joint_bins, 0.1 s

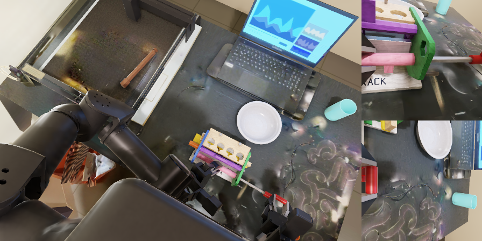R joints -40 -80 116 -130 -64 -24 -58, 272 -291 127, 74 -5 -67, -2 -100 5, 39. L joints -44 22 -110 -113 26 60 42, 282 -70 59, 64 -46 -62, -70 -3 -71, 19. Camera 166 16 899, 24 13 -96, 49 -87 0

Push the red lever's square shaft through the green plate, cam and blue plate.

128 127 128 128 130 130 130 0 128 128 128 128 128 128 128 0
